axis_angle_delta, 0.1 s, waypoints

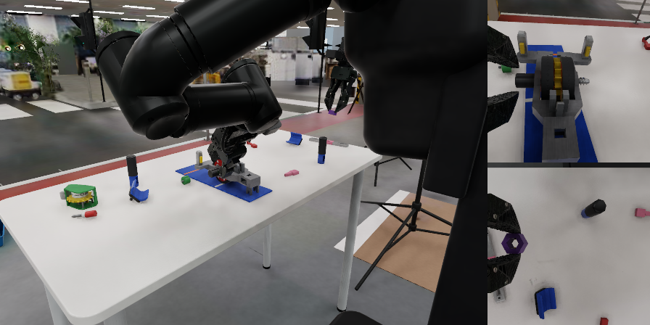R 403 -517 165, 8 27 -96, 99 -9 5, 27. L 429 72 79, 69 -30 -66, -68 4 -73, 33. Camera -232 644 403, 65 -68 -34, -72 -70 0

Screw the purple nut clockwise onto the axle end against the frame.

right position: 1.7 3.9 1.1; rotation: 0.10 -0.37 0.92 17.7; gripper: 0.0
left position: -0.1 -0.1 0.0; rotation: 0.31 0.18 0.93 0.3; gripper: 3.4
